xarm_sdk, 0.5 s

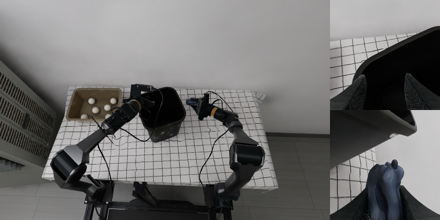R 428 -164 193, 62 70 -35, 58 -12 80, 28. L 393 89 267, 73 -13 -67, -13 -99 5, 41. Camera -103 -43 1026, 50 3 -87, 4 -100 -1
right.set_servo_cartesian([427.5, -163.7, 193.2, 113.3, -28.8, 126.8])
right.set_gripper_position(236)
left.set_servo_cartesian([392.8, 89.2, 267.4, 175.4, -47.4, -4.1])
left.set_gripper_position(352)

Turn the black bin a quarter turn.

right.set_servo_cartesian([427.6, -163.6, 193.3, 113.4, -28.8, 126.7])
right.set_gripper_position(0)
left.set_servo_cartesian([350.7, 116.7, 260.6, 176.6, -47.8, 24.9])
left.set_gripper_position(361)
